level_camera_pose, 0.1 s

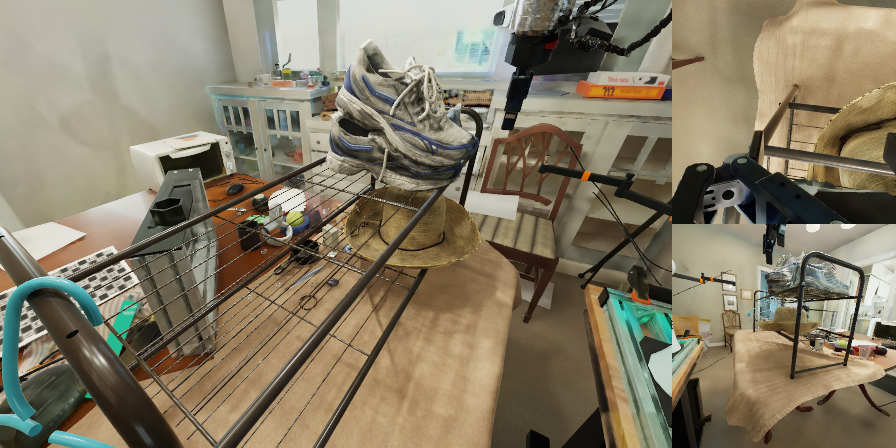R 371 131 627, 11 98 15, -51 19 -84, 88. Camera 532, -1 52 85, 100 2 0
R593533407511598515449519416088

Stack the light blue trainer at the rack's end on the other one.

R588516409499599512447510416088
